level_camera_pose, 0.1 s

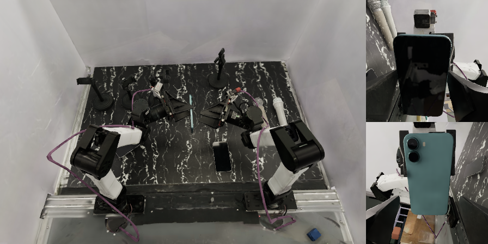R 64 751 471, -93 -10 35, -2 97 24, 90. L 4 743 497, 91 -5 41, 6 -97 -24, 71. Camera 962, -2 86 51, 100 2 0
R516688368407490535498597524090 L501686374591495541506403476071

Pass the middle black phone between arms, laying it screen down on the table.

R514688367407490535498597523091 L501686374591496541506403476030
